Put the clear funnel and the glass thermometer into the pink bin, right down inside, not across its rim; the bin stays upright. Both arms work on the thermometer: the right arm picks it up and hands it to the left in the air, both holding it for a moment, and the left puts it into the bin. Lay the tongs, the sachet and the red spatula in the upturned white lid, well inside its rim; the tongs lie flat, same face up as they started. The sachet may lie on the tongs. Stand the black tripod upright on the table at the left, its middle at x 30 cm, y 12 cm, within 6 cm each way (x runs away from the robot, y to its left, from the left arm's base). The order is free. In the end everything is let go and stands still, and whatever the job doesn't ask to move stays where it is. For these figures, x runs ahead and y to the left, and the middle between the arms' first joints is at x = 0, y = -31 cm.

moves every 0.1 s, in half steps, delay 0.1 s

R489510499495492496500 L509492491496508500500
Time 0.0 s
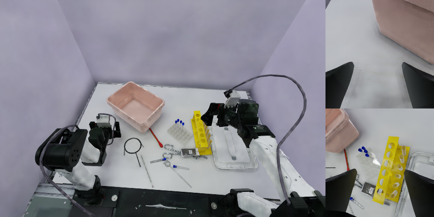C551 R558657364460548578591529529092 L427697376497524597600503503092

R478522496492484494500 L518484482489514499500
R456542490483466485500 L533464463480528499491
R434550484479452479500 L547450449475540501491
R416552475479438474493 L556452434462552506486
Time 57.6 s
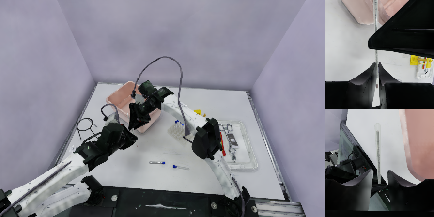C551 R464671355429570489560568542029 L469676346529558576579441515005

R555444502 L480490504496494503496
R581428497 L460484505492490507496
R611424480 L439466539485478513497
R626426465 L428446572481472517496
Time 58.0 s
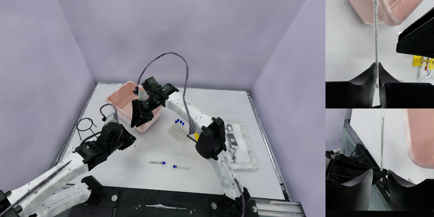C551 R469663355427568491559569542029 L465676346525561576580443520005

R621442452498498495500 L440440607473470520497
R605452448497496496500 L455454621464472520497
R577474459497494496500 L479472627457470519496
R559494469494494495500 L491480629456468517497
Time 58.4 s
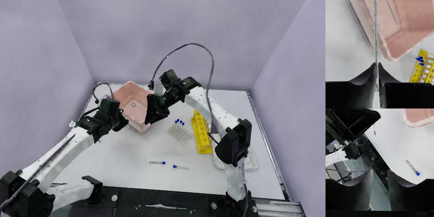C551 R486650350427568493559569542029 L456666365505571570579454541005

R535508482495494493500 L513488626458460513496
R522518486493496492500 L529504620456454512497
R513518491495496493500 L543540600455452510497
R512516493494498495500 L553568579454452509497
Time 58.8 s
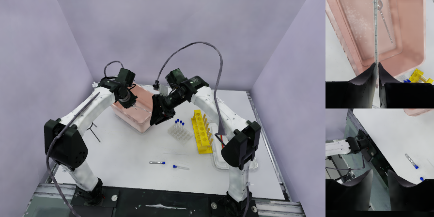C551 R491649348427568492559569543029 L461664390490582556572468561005

R511512492495498496500 L542600538462462506497
R510512494494498495500 L527614509469470505497
R509508495495498496500 L502622481478480505497
R508504497 L494614484489486504497
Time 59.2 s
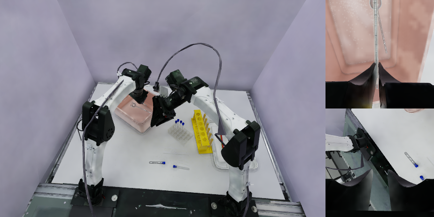C551 R492650347428569490559568542029 L469678400480590539562481576005

R504502502 L494622490496490505497
L499618502502494501497
R496500503 L505594513507496499497
R496498505 L507578517510496498497
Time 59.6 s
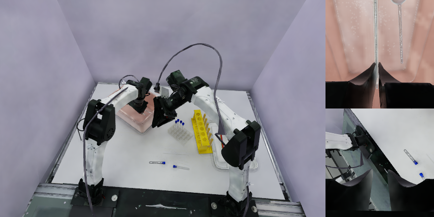C551 R493650346429570489560568542029 L467696396477592532560488579005

R496498505 L507562517507496499497
R496500505 L504554511504496500497
R496504503 L504538506
R496508503 L500528500
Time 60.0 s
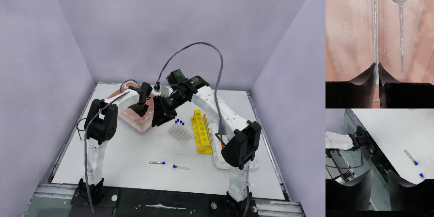C551 R493649346428569490560568542029 L468704399478591535559484579005

R497508501 L499520497
R497508501 L498518495
R497508501 L497518492498498504519
R499508502 L495518491496498503519
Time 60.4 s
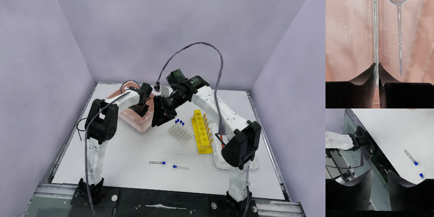C551 R493649346428569490560568542029 L469705400478591536558483579005

R499506502 L498514490496500503516
R499504502 L500506496
hold
hold
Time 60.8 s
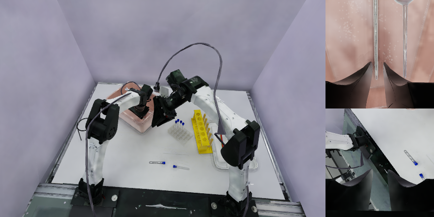C551 R493650346429569489560568542029 L468707399477591535558484580022

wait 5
L498478499
L498456499
L498414499
L502370505
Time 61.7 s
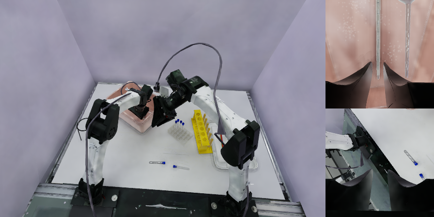C551 R493650346429569489560568542029 L468707397476591533558486580022

L505328509
L499310502
L496318485
L491336472
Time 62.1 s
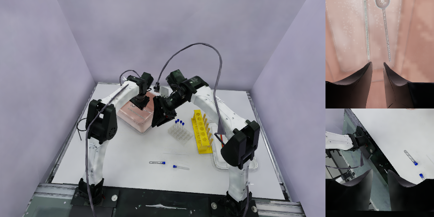C551 R493650346429569489560568542029 L470685402478590538558481579022

L490388460489500504500
L493438454485500508500
L491486454480500508500
L491502463483500507500
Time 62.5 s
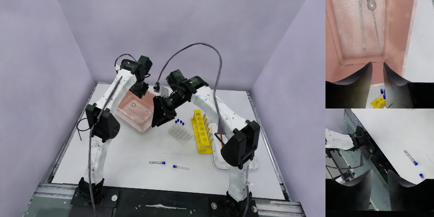C551 R493650346429569489560568542029 L471665400478590539558480579022

L492500476489500504500
L494492488
L498490495
L498490499
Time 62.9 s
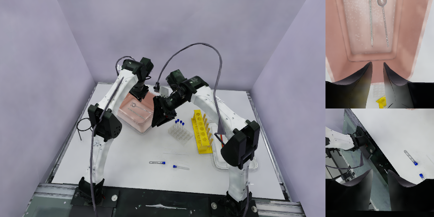C551 R493650346429569489560568542029 L470666397476591534559485579022

L498492499
L500492500
L500494500
L502494501
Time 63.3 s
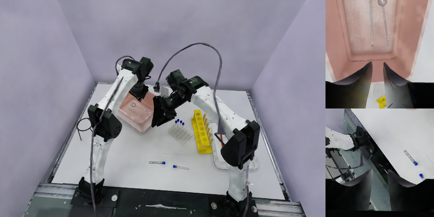C551 R493650347429569489560568542029 L470665397476591535559485579022

hold
hold
hold
hold
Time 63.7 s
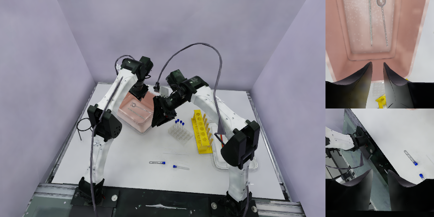C551 R493650347429569489560568542029 L470664397477591535559484579022

hold
hold
hold
hold
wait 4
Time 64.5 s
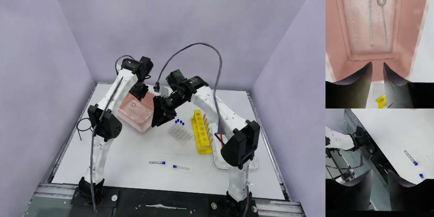C551 R493650347429569489560568542029 L470665397477591535559485579022

hold
hold
hold
hold
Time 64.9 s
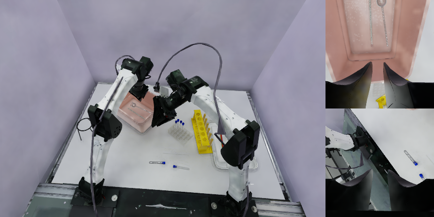C551 R493650347429569489560568542029 L470665397477591535559485579022

done
